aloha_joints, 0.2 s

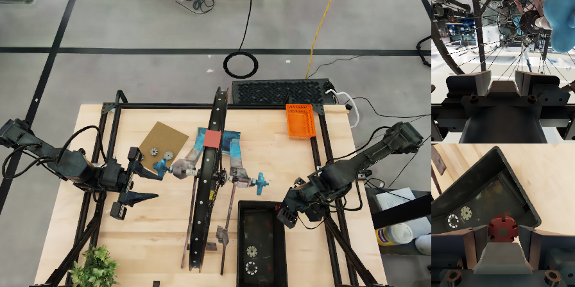R joints 29 64 48 -48 1 -115, -117 -228 143, -17 39 -91, 77 -52 -37, 38. L joints -26 51 46 5 -20 0, -106 143 376, -14 -99 0, 99 -14 0, 38. Camera -290 -5 1033, 42 0 -91, 0 -100 1
[-0.452, 0.886, 0.807, 0.087, -0.354, 0.003, 0.47, 0.499, 1.113, 0.834, -0.838, 0.018, -2.007, 0.47]

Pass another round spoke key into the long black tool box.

[-0.708, 1.078, 0.808, 0.274, -0.611, 0.011, 0.48, 0.566, 1.455, 1.077, -0.827, -0.003, -2.308, 0.00]
